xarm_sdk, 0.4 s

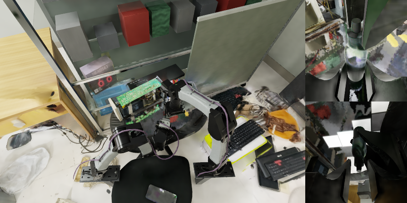R 285 -75 107, 2 0 -100, -98 -19 -2, 30. L 284 -63 34, 96 -26 -3, -26 -96 -2, 29. Camera -184 8 929, 57 0 -82, -3 -100 -2
right.set_servo_cartesian([285.0, -75.1, 107.2, -178.6, -0.4, -79.1])
right.set_gripper_position(290)
left.set_servo_cartesian([284.2, -63.0, 34.3, -149.6, -88.1, -45.7])
left.set_gripper_position(286)

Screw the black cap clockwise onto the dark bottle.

right.set_servo_cartesian([283.6, -72.1, 102.6, -179.9, 0.1, -78.7])
right.set_gripper_position(291)
left.set_servo_cartesian([283.8, -68.9, 35.5, -157.3, -88.4, -39.2])
left.set_gripper_position(174)
